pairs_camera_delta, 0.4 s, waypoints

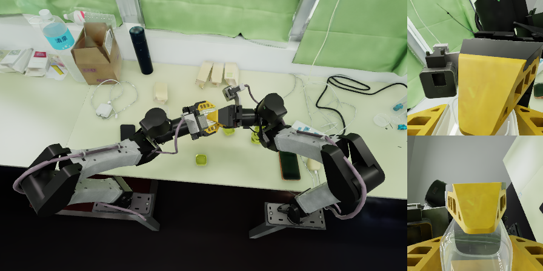R 20 -57 703, -99 0 -11, -11 0 99, 47. L 33 -62 705, 94 -33 12, 33 94 5, 48. Camera 852, 2 -48 -88

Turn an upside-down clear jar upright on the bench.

R: position x=+0 y=-2 z=+0 rotation rx=+0.0 ry=+0.3 rz=+0.6 grip=+32 | L: position x=+0 y=+3 z=+2 rotation rx=+0.0 ry=+0.2 rz=+0.6 grip=-11
